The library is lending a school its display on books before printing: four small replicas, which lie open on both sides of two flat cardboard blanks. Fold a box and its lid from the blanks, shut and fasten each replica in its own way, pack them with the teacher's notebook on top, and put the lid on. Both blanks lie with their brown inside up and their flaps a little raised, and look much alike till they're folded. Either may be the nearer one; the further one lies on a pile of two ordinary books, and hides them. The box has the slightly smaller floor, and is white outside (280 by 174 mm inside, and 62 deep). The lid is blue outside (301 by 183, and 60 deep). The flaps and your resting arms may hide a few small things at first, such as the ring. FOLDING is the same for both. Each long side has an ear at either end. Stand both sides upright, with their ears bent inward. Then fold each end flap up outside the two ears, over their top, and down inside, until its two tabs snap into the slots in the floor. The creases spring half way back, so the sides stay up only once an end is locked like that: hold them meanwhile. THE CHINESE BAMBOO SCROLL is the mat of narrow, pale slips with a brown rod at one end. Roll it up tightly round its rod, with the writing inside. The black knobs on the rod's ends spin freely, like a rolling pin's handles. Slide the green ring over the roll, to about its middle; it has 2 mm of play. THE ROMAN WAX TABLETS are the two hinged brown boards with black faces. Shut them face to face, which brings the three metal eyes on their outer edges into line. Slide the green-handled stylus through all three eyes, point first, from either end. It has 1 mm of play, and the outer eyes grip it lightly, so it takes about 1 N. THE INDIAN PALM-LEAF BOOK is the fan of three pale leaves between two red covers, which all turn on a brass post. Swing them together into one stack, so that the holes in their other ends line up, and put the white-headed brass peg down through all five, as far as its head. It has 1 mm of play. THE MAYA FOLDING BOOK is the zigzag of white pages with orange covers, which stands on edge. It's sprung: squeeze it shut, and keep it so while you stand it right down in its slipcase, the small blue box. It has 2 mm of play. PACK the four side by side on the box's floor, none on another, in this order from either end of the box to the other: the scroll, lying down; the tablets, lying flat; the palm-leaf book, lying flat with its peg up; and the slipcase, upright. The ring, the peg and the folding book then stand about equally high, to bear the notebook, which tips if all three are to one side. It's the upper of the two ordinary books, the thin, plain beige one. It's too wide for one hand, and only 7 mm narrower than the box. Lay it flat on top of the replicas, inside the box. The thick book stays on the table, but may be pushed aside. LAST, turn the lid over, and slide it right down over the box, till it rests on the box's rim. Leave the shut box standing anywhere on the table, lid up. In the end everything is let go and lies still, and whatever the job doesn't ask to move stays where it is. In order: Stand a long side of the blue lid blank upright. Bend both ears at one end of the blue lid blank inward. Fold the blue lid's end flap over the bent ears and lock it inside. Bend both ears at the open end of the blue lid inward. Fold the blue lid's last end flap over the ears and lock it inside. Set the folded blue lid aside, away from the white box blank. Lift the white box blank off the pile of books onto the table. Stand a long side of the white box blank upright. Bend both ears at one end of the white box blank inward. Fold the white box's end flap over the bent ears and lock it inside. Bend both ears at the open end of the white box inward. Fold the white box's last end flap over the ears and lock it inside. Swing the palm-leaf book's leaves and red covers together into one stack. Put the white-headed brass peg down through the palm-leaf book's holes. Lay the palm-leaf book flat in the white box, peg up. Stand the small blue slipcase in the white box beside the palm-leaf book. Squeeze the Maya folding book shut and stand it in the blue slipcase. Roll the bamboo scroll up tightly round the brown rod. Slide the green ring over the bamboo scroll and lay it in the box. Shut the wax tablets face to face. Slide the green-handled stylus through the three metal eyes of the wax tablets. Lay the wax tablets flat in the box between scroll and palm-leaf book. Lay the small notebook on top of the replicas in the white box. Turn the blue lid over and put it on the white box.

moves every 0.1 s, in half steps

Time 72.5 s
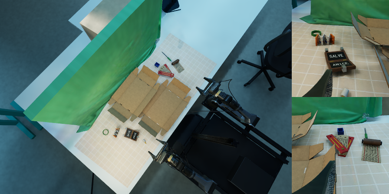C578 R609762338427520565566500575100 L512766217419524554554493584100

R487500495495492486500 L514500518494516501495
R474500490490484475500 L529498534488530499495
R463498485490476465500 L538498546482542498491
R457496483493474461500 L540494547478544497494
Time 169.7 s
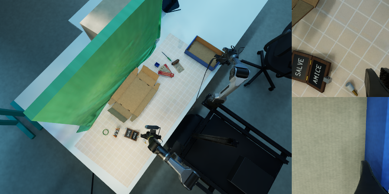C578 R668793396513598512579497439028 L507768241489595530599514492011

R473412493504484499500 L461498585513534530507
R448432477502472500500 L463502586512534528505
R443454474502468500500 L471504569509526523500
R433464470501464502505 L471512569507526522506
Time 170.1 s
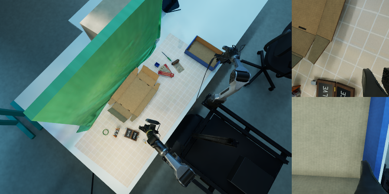C578 R664784393512598513584497446028 L502768254482590539592530475017

R430466465501462502505 L472520575505528522505
R437466471502466500500 L473520568504524519500
R437466471504464501500 L475528570504526519505
R438466469504464501500 L476534573503526521505
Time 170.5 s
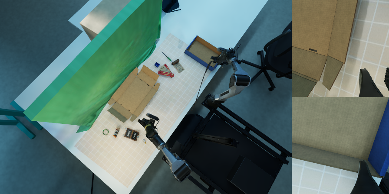C578 R654781388509599515594497465032 L498771266479587544583540461025

R440468469504464501500 L477538571503526521500
R441468471504464501505 L481542571502522517506
R441470471504464501505 L481548571499520514505
R441470470504464501500 L482552574498518510500
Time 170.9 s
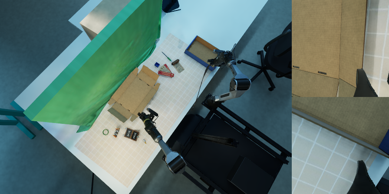C578 R645778383506598516598497483036 L496779277478586547574546451031

R432468465504458501500 L486536550498512508500
R427464460506454501500 L490520526499506506500
R421464459507448504505 L492506508
R422464457507448504505 L493502504
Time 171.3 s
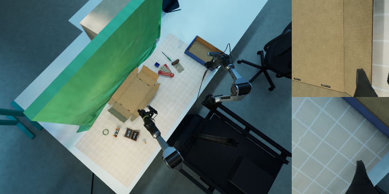C578 R634775377502598519600497507039 L495782282479586547571546447031

R422466457507446504506 L493504502
R422466457508446502500 L493504502
R424466457508446502500 L495504503
R426466458508448502500 L498502501
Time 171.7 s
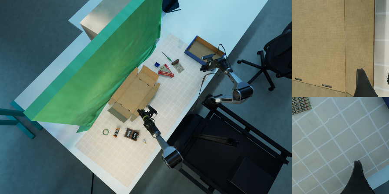C578 R623772371495598521594497535044 L495782282478585547570547447031

R428466456507448504505
R428468456507448504505
R428468456507448504505
R426468456505446503500
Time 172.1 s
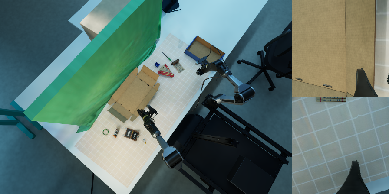C578 R612769365489597521581496559050 L494782282478585547571547447031

R426470456505446503500
R426468458505446503500
R423466459507446506505
R421468459505446505505
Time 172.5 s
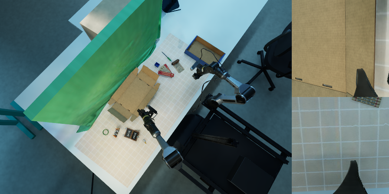C578 R601767358483597518560495580053 L494782282478585547571547447031

R421474459503446503505
R420478456501448502500
R420484456502448500500
R418488456500448500500
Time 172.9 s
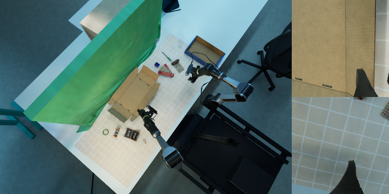C578 R590766352480597514539495592056 L494782282478585547571547447031

R417490453500446500505
R415492453498446500505
R415496451498446500505
R415496451498448500500
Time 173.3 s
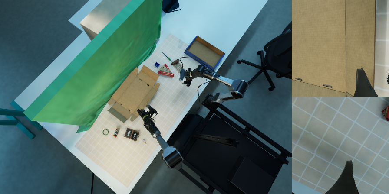C578 R576768345480598506508495600062 L494782282478585547571547447031

R439492463500462502500
R439492463500464502500
R432494459500460502500
R440492465500466502500
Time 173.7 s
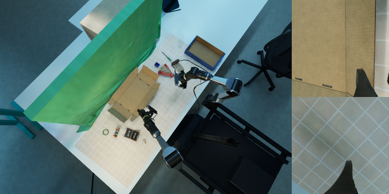C578 R566770339481598502488496599063 L494782282478585547571547447031

R438494460499464504506
R430494457499460504506
R437492462499466504500
R432492457499464506500
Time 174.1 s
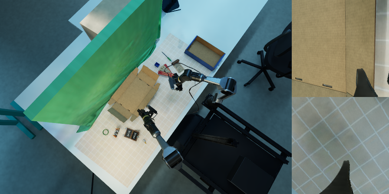C578 R557773334481598498471497596068 L494782282478585547571547447031

R429494454499462506500
R434492459499464506500
R431492455501462506505
R427492452500462508505
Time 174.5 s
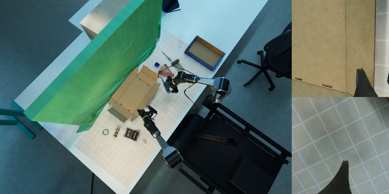C578 R546775329481598494454496589071 L494782282478585547571547447031

R431492455500464508500
R429494452500464510500
R429492452500464510500
R431492453500464510500
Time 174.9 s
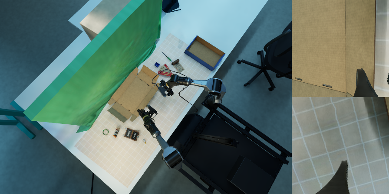C578 R535778323480598491439494579072 L494782282478585547571547447031

R451486464500474510500
R460484468500478510505
R464484471500480510505
R461484472500480508500
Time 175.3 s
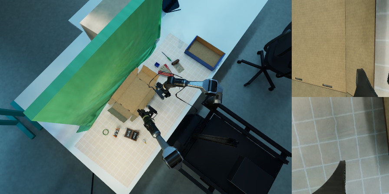C578 R529779320478597489431492572077 L494782282478585547571547447031

R466482471500482508500
R471480475500486508500
R475480477498486508500
R477480478498488508500
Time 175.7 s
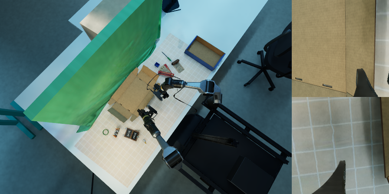C578 R525780317477597489427491568077 L494782282478585547571547447031

R478480478498488508500
R478480478499488506500
R480478479499488506500
R486476482499492506500
